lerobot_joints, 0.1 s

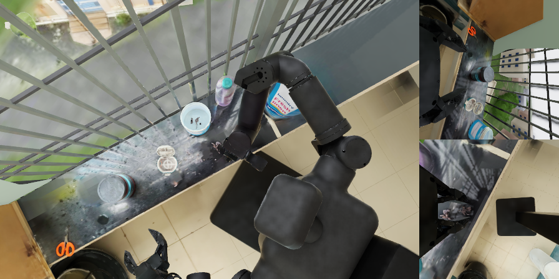R joints 81 -155 -34 -124 19 15 43, 243 -111 15, 0 0 -100, 1 100 0, 41. L joints 20 9 30 -153 -15 68 -56, 375 349 230, 79 -19 -59, -26 -97 -4, 103. Camera 286 9 1407, 5 -8 -100, -85 -53 0
{"right_j1.pos": 81.3, "right_j2.pos": -154.7, "right_j3.pos": -34.0, "right_j4.pos": -123.8, "right_j5.pos": 18.9, "right_j6.pos": 15.3, "right_j7.pos": 43.2, "right_grip.pos": 40, "left_j1.pos": 19.6, "left_j2.pos": 8.7, "left_j3.pos": 29.8, "left_j4.pos": -152.8, "left_j5.pos": -15.5, "left_j6.pos": 68.1, "left_j7.pos": -56.3, "left_grip.pos": 100}

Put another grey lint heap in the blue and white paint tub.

{"right_j1.pos": 81.4, "right_j2.pos": -154.8, "right_j3.pos": -34.0, "right_j4.pos": -123.6, "right_j5.pos": 19.0, "right_j6.pos": 15.3, "right_j7.pos": 43.2, "right_grip.pos": 0, "left_j1.pos": 19.6, "left_j2.pos": 8.7, "left_j3.pos": 29.8, "left_j4.pos": -152.8, "left_j5.pos": -15.5, "left_j6.pos": 68.1, "left_j7.pos": -56.3, "left_grip.pos": 100}
